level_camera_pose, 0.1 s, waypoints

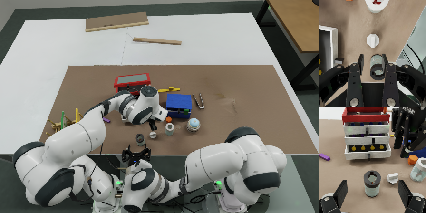R -127 936 311, -4 46 89, 100 -1 5, 84. L -54 962 440, -1 100 -1, 32 -1 -95, 38. Camera 1130, -1 86 51, 100 1 0
R468734328496546589600499505084 L487740360499600499532499405038

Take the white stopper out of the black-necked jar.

done
